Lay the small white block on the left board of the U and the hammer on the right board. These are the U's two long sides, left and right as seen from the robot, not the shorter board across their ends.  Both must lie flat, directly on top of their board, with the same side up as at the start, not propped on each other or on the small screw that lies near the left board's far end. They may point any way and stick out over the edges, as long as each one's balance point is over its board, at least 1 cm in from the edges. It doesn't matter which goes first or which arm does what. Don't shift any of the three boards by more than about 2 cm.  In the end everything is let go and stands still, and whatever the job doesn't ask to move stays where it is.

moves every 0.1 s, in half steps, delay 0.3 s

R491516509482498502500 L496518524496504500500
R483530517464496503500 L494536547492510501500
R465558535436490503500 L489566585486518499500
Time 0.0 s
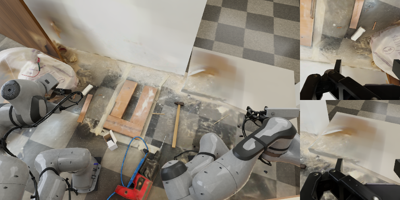C562 R638698346500553585600500500089e526665247 L376697368498587548400498501089e393656218

R452572546418484505500 L486588616480524500500
R433586560408472502500 L484606636474526500500
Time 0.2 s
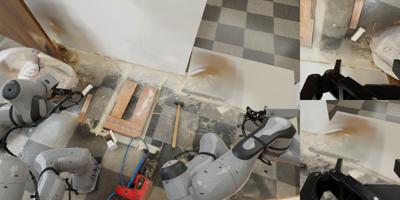C562 R637701347499560580600499501089e526664248 L375700370499588547400497503089e393653221

R422596569406460500500e585382579 L481616650472528500500
R408604572417446497500 L479624652470528503500
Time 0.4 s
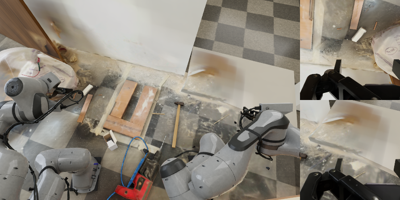C562 R632708350497575566600499505089e528660251 L375706377502590544400498508089e389645230

R398606571429436496500 L477628653470530505500
R387602564445424495500 L477632649472530506500
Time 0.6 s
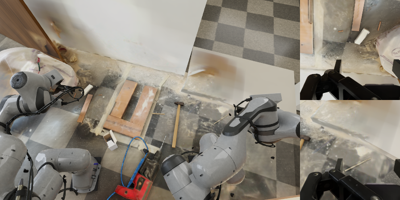C562 R628714353494586551599500512089e531655254 L374712383504592540401498514089e387639240

R378596557457412492500 L476636645475530508500
R376586547471402490500 L476640637475528508500
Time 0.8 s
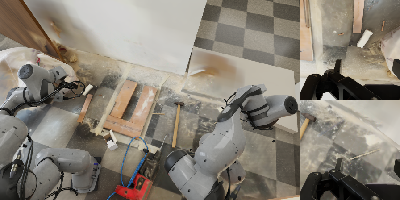C562 R620723358490594532596501527089e536649258 L373722393506594532402499521089e384632257

R379580539481396490500 L477644630475528510500
R382572528489394491500 L476650622477530512500
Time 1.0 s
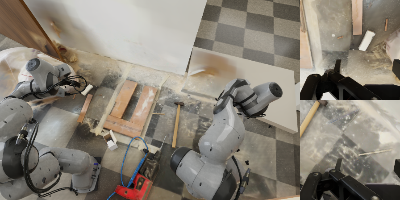C562 R608733362486598514586505551089e544643261 L372735404507597524405500530089e385629279

R385566522493392493500 L478656618477530512500
R391562515497392494500 L481656606479530512500
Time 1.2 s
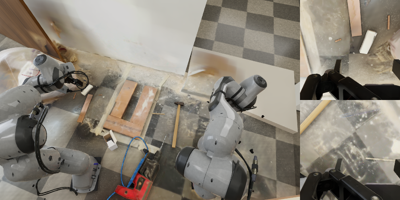C562 R600738364485599507575507566089e547640262 L371742409507598519406500535089e387630291

R396558509500392496500 L484656596479528512500
R402558504500392498500 L489632577483524510500
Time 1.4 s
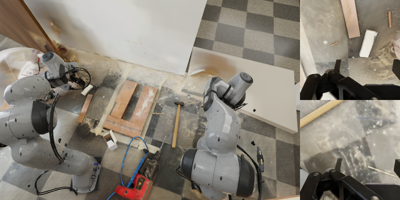C562 R591743365486599500554507584089e552638262 L370754417506599512409500542089e390633307

R408558500502390498500 L491606561487520507500
R411562498502390498500 L491562541490512503500
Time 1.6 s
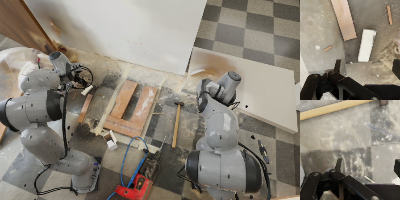C562 R580749365488599495523507597089e556636263 L368768424502600505413499550089e393641323

R415562495502390500500 L494526527496508498500
R421566495500392500500 L497502516
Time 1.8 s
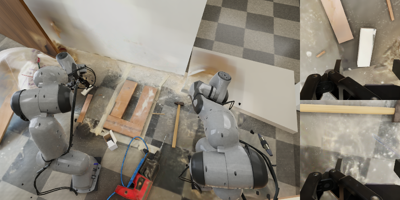C562 R574752365489599493503507600089e558635264 L368776427500600502415499553089e394645329

R425568496500392500500 L501492508
R432572498500392500500 L504490502
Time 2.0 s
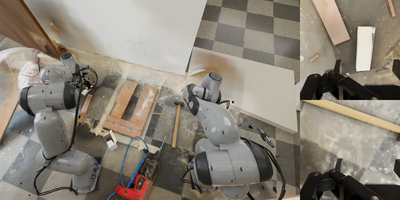C562 R566757364493599490469507595089e562633267 L367780430498600501416498555089e395649334

R436574501500390500500 L506492499
R442574505500394502500 L506494499
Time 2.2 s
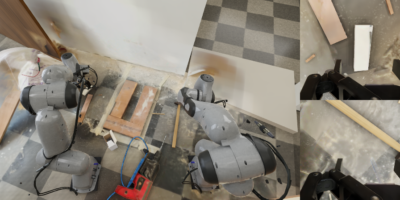C562 R560762363496599488445507583089e564632271 L367780430498600501417498555089e395649334

R447574509500398504500 L504496498
R455562512498414504500
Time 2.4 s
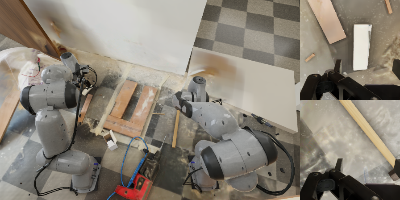C562 R557766363499599488429508570089e566631275 L367779430499600501417499556089e394649334

R463552513498430504500
R473532514498454504500
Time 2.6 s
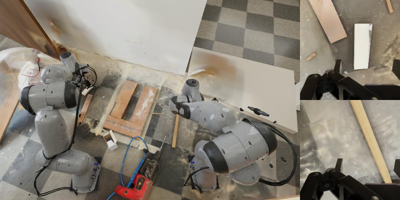C562 R553773362504599488411509544089e569630283 L367779430500600500417500556089e394649334

R481516516500474504500
R489504517500486504500
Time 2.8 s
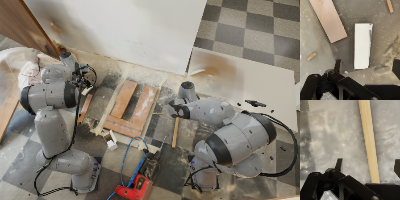C562 R551777362505599488404509528089e571630289 L367779430500600500417500556089e394649334

R495496516502492502500
R497494516502494502500
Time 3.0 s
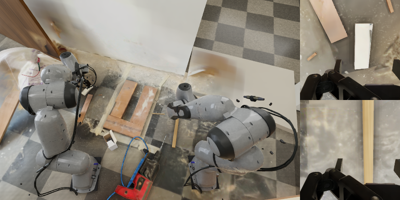C562 R550779362505599488403508523089e572630292 L367779430500600500417500556089e394649334

R499494514504494500500
R501496512
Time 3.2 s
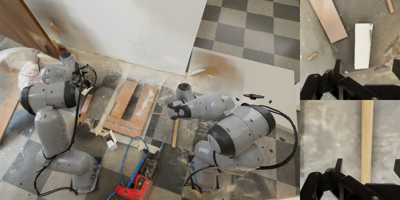C562 R549779362505599487403507522089e572630293 L367779430500600500417500556089e394649334

R501498508
hold
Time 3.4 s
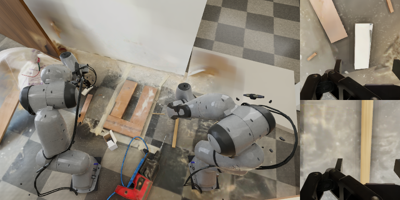C562 R549779363504599488402507521089e572630293 L367779430500600500417500556089e394649334

hold
hold
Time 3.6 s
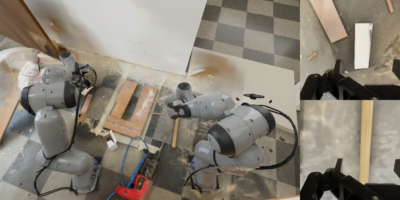C562 R549778364505599489402507520089e572630293 L367779430500600500417500556089e394649334

hold
hold
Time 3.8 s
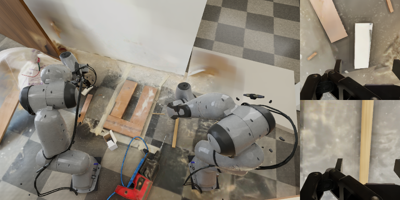C562 R549778364505599489402507520089e572630293 L367779430501600500417500556089e394649334

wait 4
R500512498498500500461 L498520500500498502471
R498526496498500500461 L498538500500498502471
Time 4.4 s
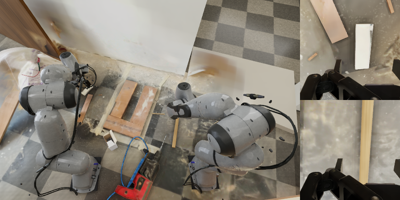C562 R549778364505599489402507519089e572630293 L367779430501600500417501556089e394649334

R497544494498502500464 L496556500500498502474
R495558492498504502475 L497570506502498502484
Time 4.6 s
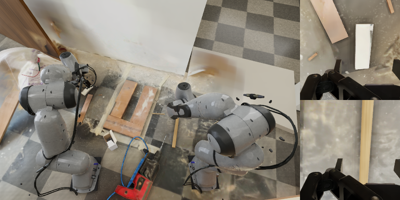C562 R549778364505599489402507519086e572630293 L367779430501600500417501556086e394649334

R493560491498506502485 L493570513502498502493
R493558489496506504500 L493566515
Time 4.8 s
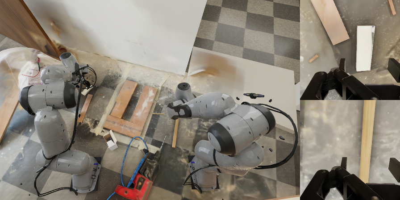C562 R550781365506599490402508517060e574630297 L368782428501600499417501555064e394650335

R493550491496508502500 L491554517
R495542492498508502500 L494544519
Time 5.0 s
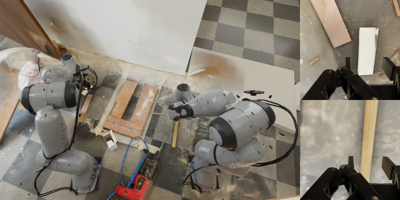C562 R550784365506599490402508516050e576631301 L368785428501600499416502555060e394651336

R496532496498508502500 L494534521
R496524498498508500500 L494528521
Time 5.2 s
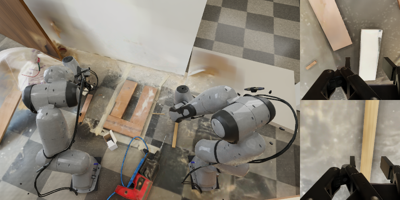C562 R549788364506599489402507516050e579632307 L368789427501600499416502555060e394653338

R496516498498506500500 L492522521
R496512500 L492520521
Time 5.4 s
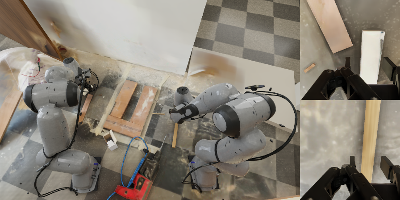C562 R549790364505599489402507517050e581633310 L368791427501600499416502554060e394653338

R496508500 L492518521
R496506498500506498500 L492518523
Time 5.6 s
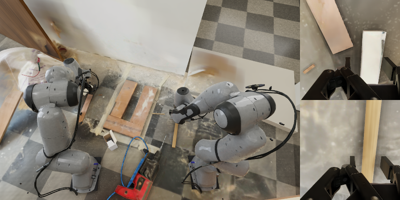C562 R549792364504599488402506517050e583634313 L368791427501600499416502554060e394654339

R496504498500506498500 L494516523
R496504498500506498500 L494516523
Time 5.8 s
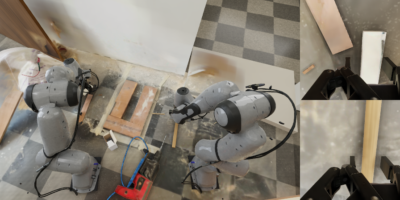C562 R549792364504599488402506517050e583634313 L368791427501600499416502554060e394654339

L494516519
L495512512
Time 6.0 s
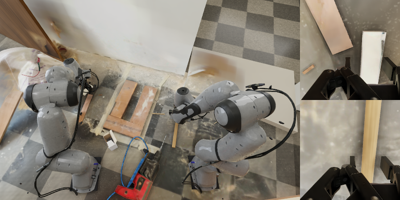C562 R549792364504599488402506518050e583634314 L368792428501600499416501555060e394654339

R500500500500502500460 L497508508500500500460
R502500500500500500460 L498502504500500500460
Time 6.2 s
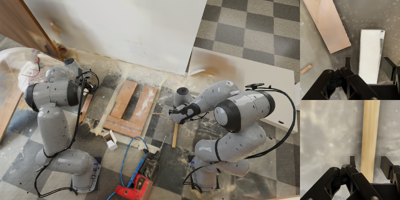C562 R549793363504599488402507519050e583634314 L367793429500600500416500555060e394655340

R502500500500500500460 L500496502500500500460
R502500500500500500464 L502496498500500500460
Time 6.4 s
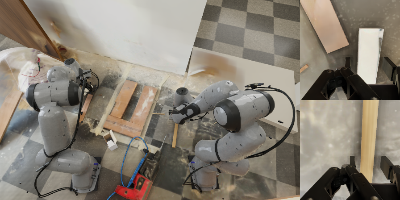C562 R549793363504599488402507520047e583635314 L367794430500600500416500555057e394656341

R500500500500500500475 L502496496500500500461
R500500500500500500478 L501496494500500500467
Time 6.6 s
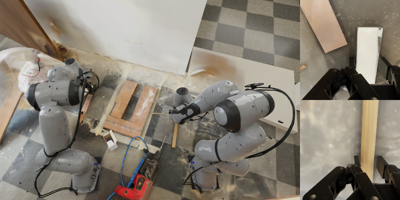C562 R549793363504599488402507520026e583635314 L367794430500600500416500555039e394657341

R500500500500500500478 L501496494500500500467
R500500500500500500478 L501496494500500500467
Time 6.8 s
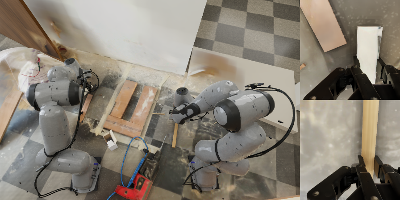C562 R549793363504599488402507520023e583635314 L367794431500600500416500555033e394657341

L501496494
L501496494
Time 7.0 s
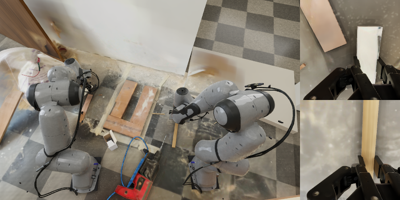C562 R549793363504599488402507520023e583635314 L367794430500600500416500555033e394656341

L501496494
L501496494
R500476500 L501476494
R500454500 L502456496
R502422500 L502430496
R512396501502496496490 L501412494
R520410500503494492490 L499430490
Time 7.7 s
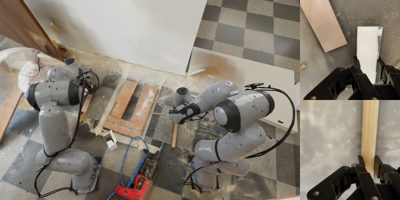C562 R547792363502599487402505522023e582634313 L367793431500600501416500555033e393655340

R524434500505492490490 L497454486
R522462494503492492490 L497480486494498503490
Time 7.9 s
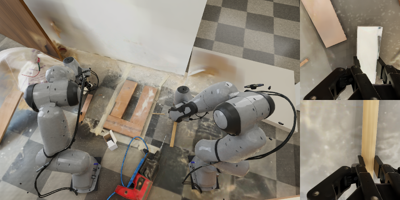C562 R546787364500599486403503523023e579632307 L367787431501600502417500555033e393653338

R517480488501494494490 L495496486494498504490
R513490487500496496490 L495500490494498504490
